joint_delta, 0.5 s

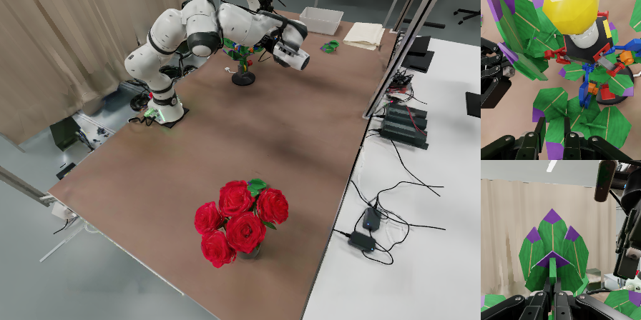R joints 0 49 42 -90 46 76 -124, 284 -45 313, -94 34 4, 34 94 -1, 7. L joints -25 -25 -34 -145 -40 148 94, 272 69 318, 15 -49 -86, -82 43 -38, 24. Camera 859 -1159 866, -32 51 -80, 86 50 -3

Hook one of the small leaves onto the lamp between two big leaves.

R496494499486507504494493
